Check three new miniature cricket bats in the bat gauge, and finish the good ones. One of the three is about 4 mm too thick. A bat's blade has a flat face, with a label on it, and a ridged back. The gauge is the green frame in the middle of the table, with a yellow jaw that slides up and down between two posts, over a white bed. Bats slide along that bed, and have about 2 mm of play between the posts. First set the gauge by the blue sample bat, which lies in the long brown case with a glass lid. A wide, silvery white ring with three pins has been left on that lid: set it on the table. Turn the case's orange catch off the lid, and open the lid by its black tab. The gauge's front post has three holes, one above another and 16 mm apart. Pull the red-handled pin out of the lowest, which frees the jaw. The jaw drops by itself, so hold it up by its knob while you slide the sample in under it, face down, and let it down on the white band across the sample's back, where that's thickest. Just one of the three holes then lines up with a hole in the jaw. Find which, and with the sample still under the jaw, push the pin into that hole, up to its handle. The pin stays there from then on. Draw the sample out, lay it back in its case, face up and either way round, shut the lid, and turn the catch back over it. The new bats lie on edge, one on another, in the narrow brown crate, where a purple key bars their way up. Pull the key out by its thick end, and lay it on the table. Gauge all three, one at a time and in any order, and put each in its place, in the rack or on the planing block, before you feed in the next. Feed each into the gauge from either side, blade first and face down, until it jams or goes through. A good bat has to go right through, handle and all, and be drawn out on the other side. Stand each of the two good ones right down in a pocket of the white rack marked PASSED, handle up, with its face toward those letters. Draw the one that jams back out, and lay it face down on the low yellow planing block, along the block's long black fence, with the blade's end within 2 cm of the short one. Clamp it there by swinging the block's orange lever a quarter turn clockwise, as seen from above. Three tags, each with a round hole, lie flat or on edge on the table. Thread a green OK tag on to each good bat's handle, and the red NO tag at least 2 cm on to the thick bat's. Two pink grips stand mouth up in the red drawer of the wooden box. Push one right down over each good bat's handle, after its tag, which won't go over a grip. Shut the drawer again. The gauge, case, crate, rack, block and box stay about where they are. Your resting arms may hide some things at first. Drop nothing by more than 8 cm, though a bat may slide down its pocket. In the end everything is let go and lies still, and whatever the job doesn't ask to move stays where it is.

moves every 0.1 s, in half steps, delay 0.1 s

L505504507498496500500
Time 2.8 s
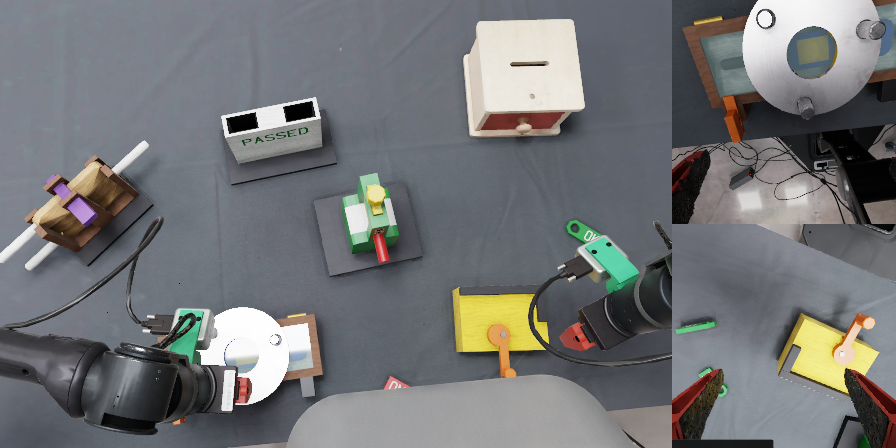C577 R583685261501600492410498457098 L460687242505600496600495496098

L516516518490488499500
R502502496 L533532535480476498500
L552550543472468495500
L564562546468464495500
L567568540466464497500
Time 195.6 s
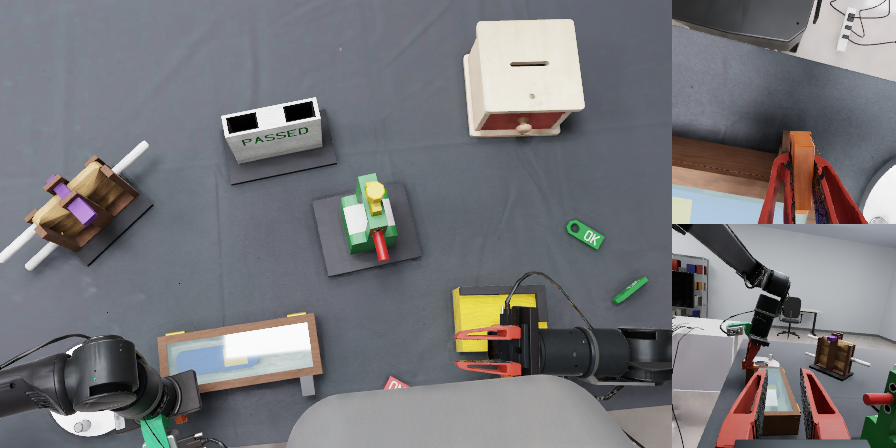C577 R536676254401487500502489599027 L444715233507597476404500472010

L500498500500520500500
L500500500500516500500
L500500500500508502500
hold
hold
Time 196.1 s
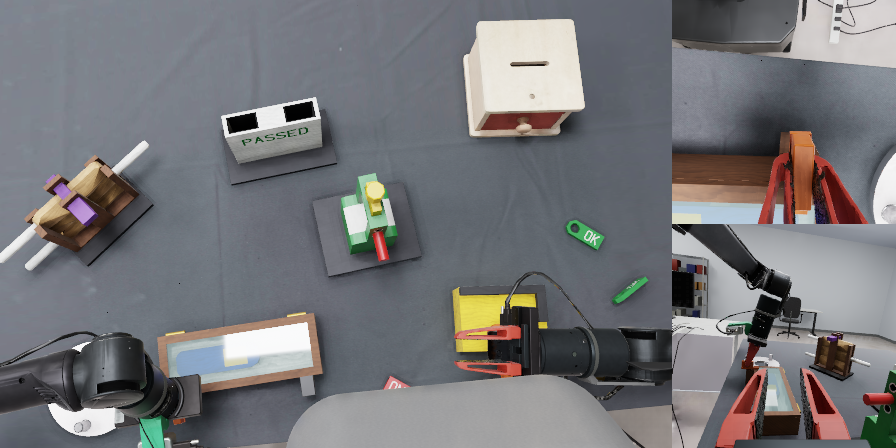C577 R536676254401487500502489599027 L444715233503597475401499485010

hold
L500500500500500500520
L500500500500500500520
L500500500500500500513
hold
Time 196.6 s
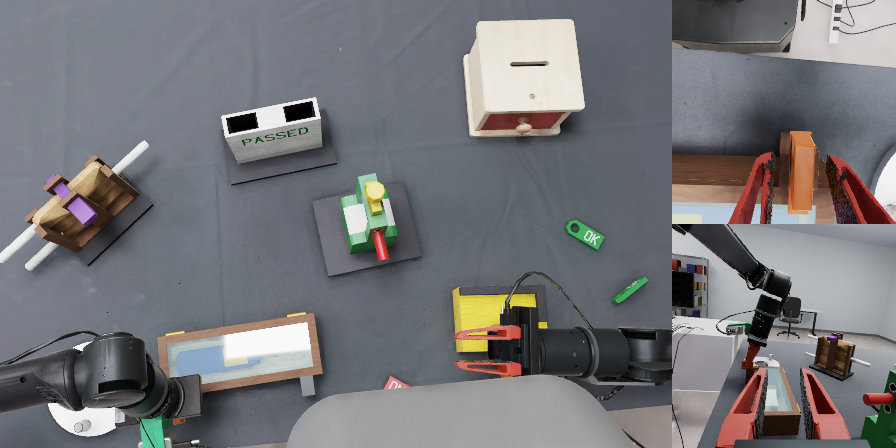C577 R536676254401487500502489599027 L444715233503597475401499485029

hold
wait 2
L498488504
L497476506
L497468510
L495468512
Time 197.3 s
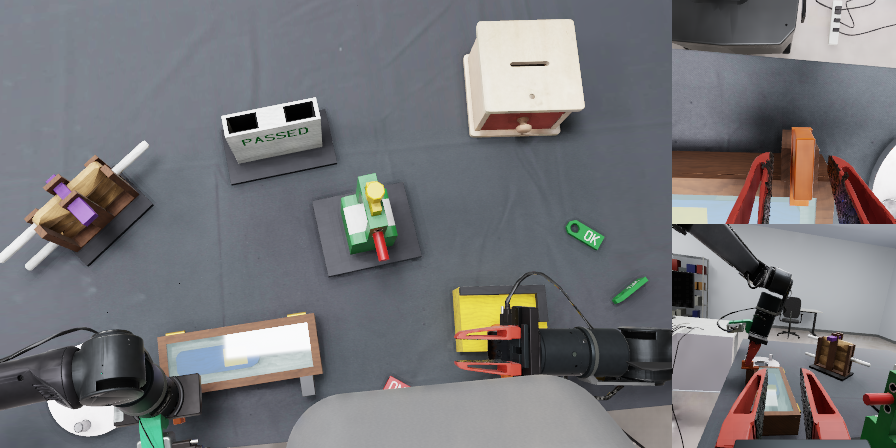C577 R536676254401487500502489599027 L444712233503596474401500486030

L495468514
L495478510
L497478506
L498472502
L496478502
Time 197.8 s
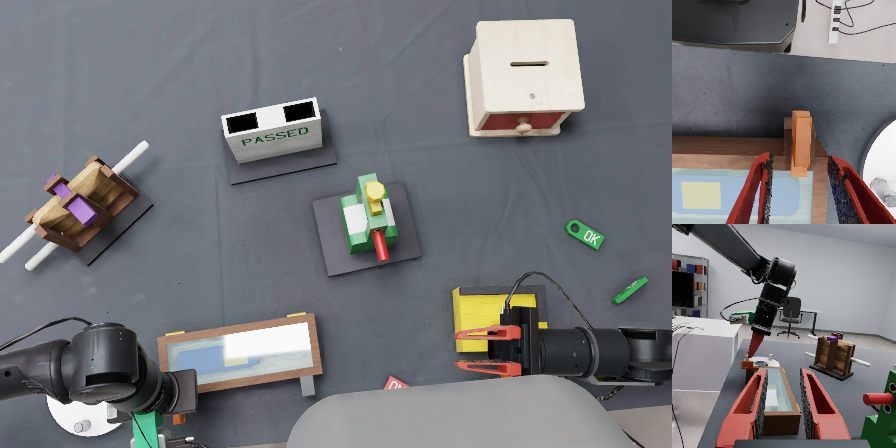C577 R536676254401487500502489599027 L444706235503597474401500486030

L496490504
L496498502
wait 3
L490498521502494502500
L473492576507478509500
L446478646517460514500
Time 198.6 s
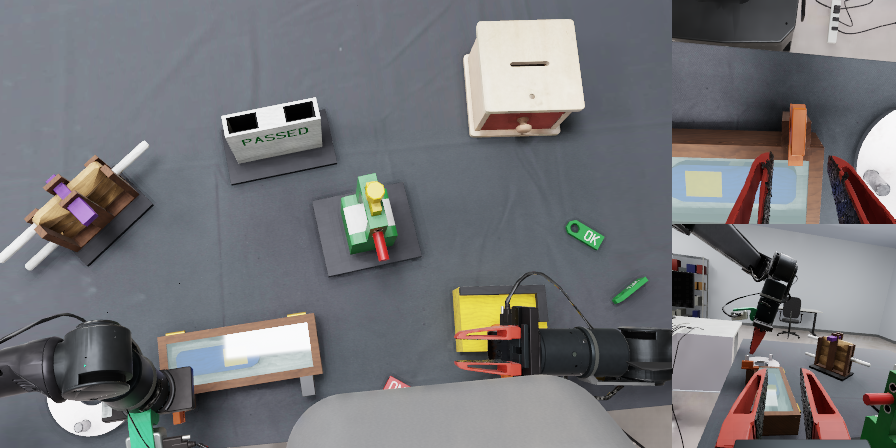C577 R536676254401487500502489599027 L443704237503597475402498482030

L428454690525450514500
L423430698527446513500
L434420673526454506500
L457436617520470502500
L485466555510488501500
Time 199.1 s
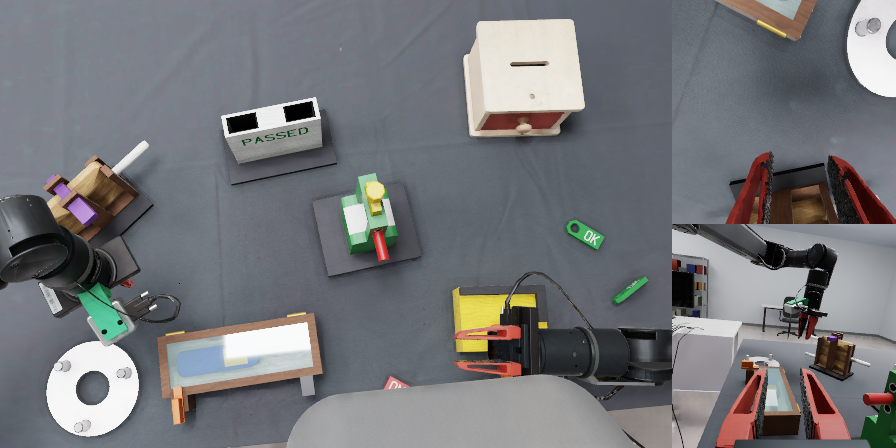C577 R536676254401487500502489599027 L425692276500600492417495445030

L501488516
L506498505
L504500502
hold
L495500516502496498500
L478500544504488500500
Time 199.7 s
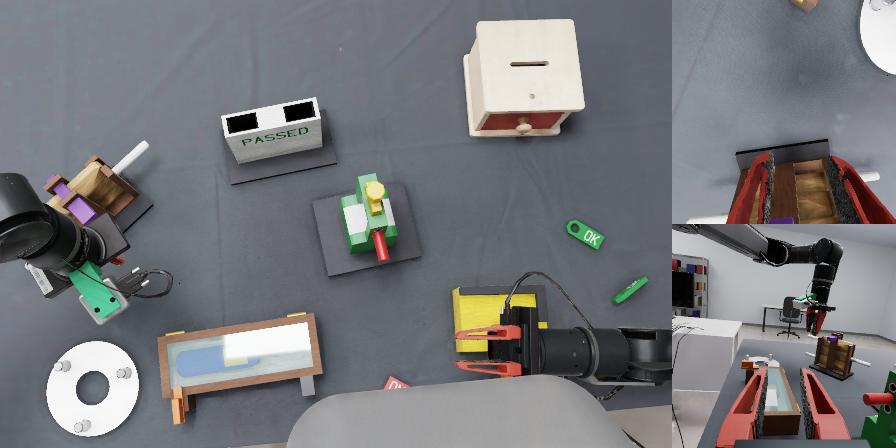C577 R536676254401487500502489599027 L424689280500600495419497442030

L457500576506480503500
L449500594508478503500
L450498588508480503500
L466498561506488501500
L487498529
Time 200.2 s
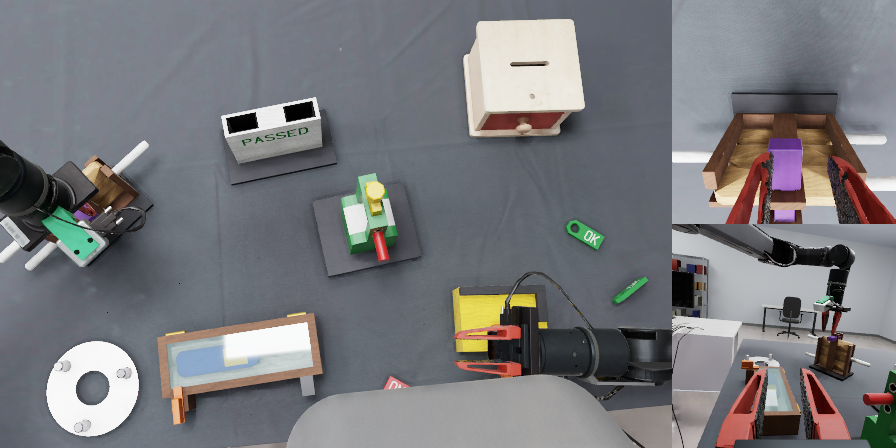C577 R536676254401487500502489599027 L413689297499600499430499429030

L499500508
hold
hold
hold
L499510506500500500512
L497520508498500498512
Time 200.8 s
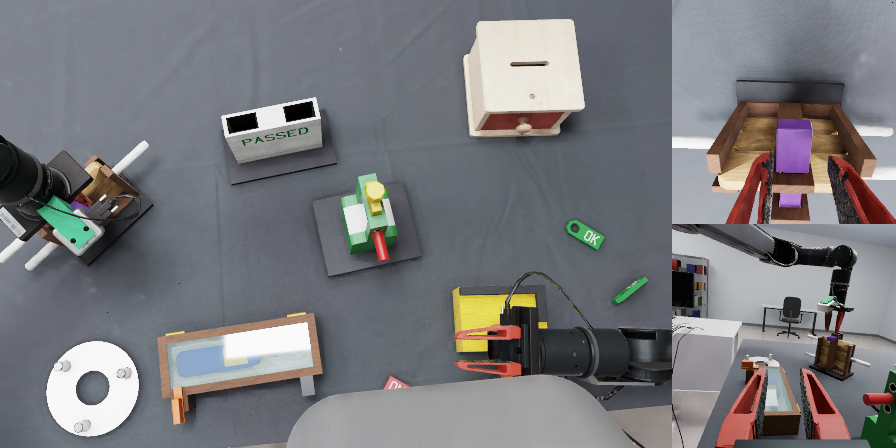C577 R536676254401487500502489599027 L412689299499600500431500428033

L500530504498500498507
L500536498
L501536494
L500528496
L500522496
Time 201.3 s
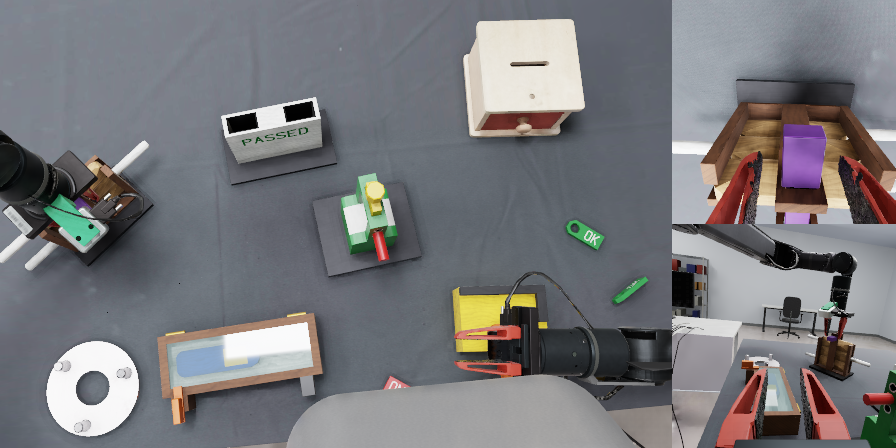C577 R536676254401487500502489599027 L412694300500600500431500428042

L500518496
L500514496
L500510496
L500508498
L500506498498500502460
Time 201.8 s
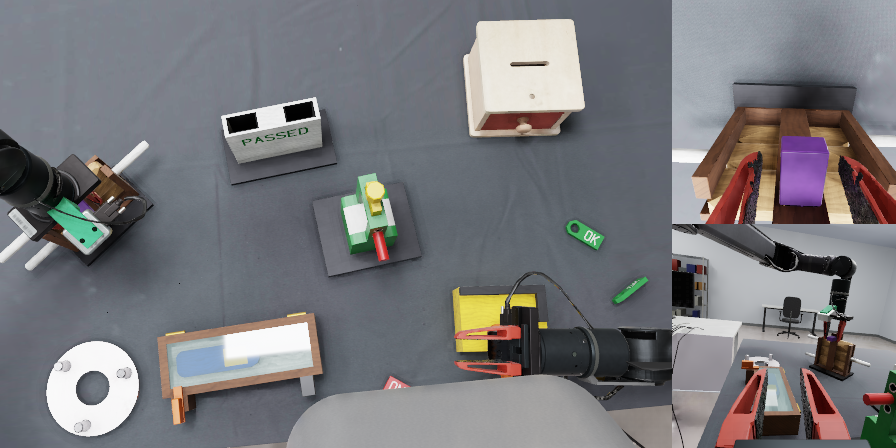C577 R536676254401487500502489599027 L412697300500600500431500428042

L500506498498500502460
L500504498500500500473
L500504498500500500479
L498504498498500500479
L498504498498500500479
L507502489
L516502481
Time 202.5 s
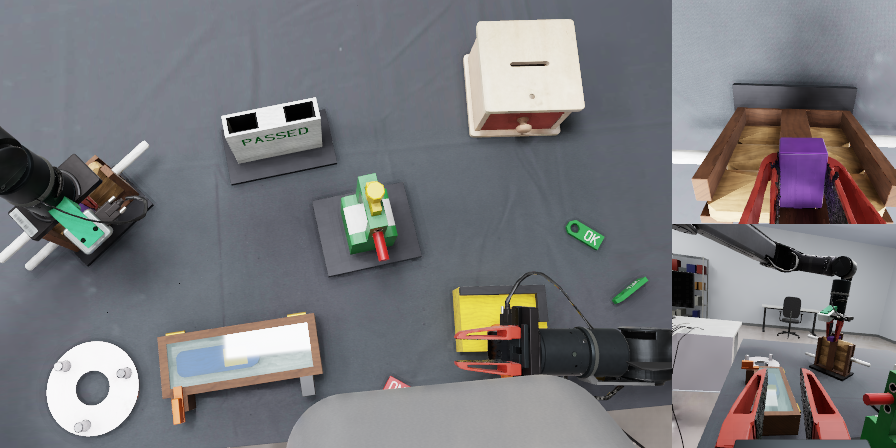C577 R536676254401487500502489599027 L412697300500600500431500428022

L522502474
L529502471
L527502470
L518502480
L516502479
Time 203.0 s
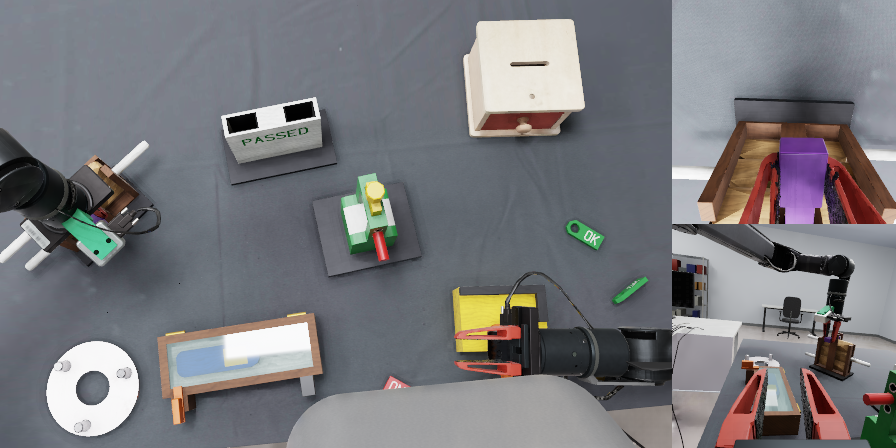C577 R536676254401487500502489599027 L416697297499600500431500428022

L518500480
L520500478
L518500480
L516500481
L514500481
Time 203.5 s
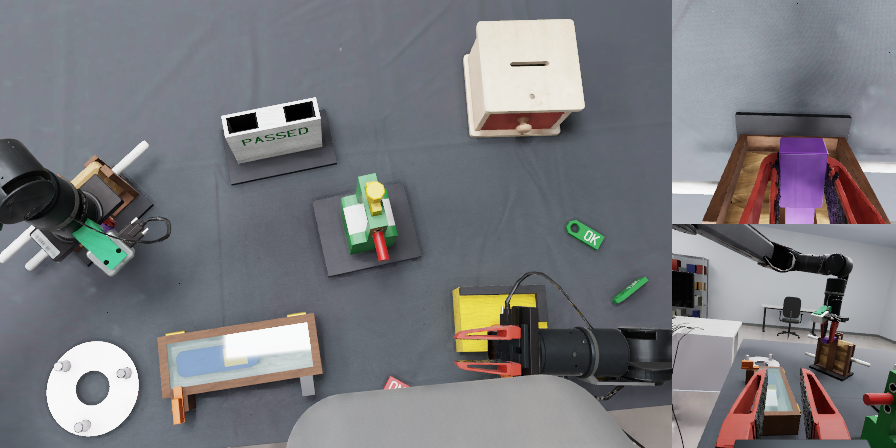C577 R536676254401487500502489599027 L419697294499600500431499428022

L514500483
L513500485
L511500485
L511500485
L507498491
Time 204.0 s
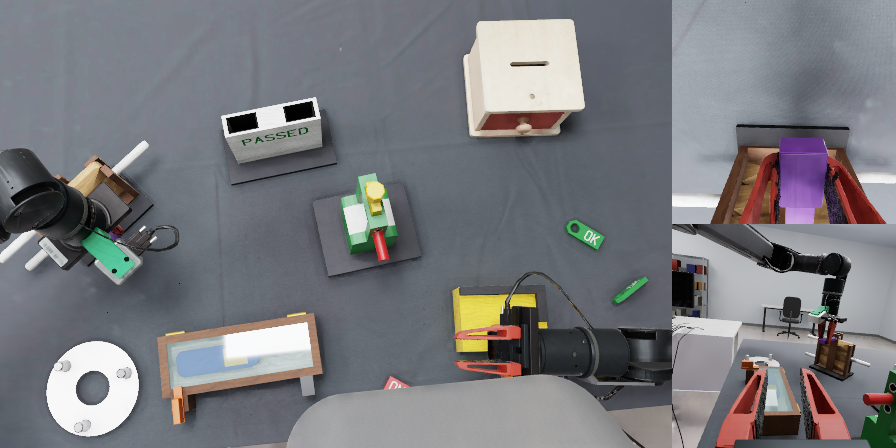C577 R536676254401487500502489599027 L422698291499600499430499428022

L507484495
L507472493
L507470495
L500476502
L498484502
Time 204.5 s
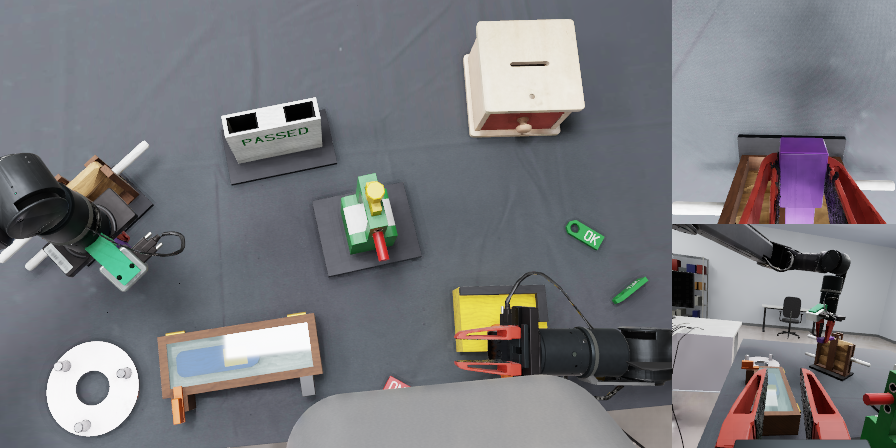C577 R536676254401487500502489599027 L425696289500600498430499429022

L498488502
L498490502
L498490502
L498490502
L498492502
L498496500
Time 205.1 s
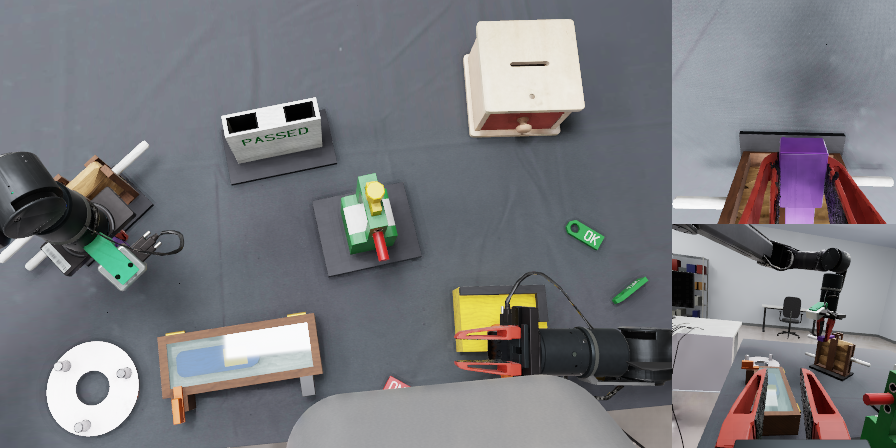C577 R536676254401487500502489599027 L424695289500600499430499428022

hold
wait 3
L506518499502498502490
L521562492
L542612476
L563646454496504500490
